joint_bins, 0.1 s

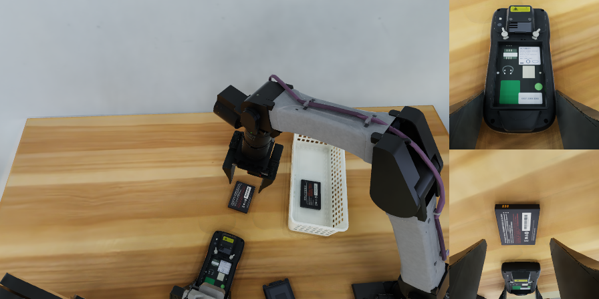R joints 44 127 104 -68 0 67, 274 -21 47, 0 -1 -100, -39 -92 1, 68. L joints -115 100 33 -26 -73 -94, 47 74 19, 87 -39 -30, -41 -91 2, 72. Camera -52 85 725, 52 -8 -85, -8 -100 4

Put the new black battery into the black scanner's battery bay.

128 128 128 128 128 128 203 128 128 128 128 128 128 88
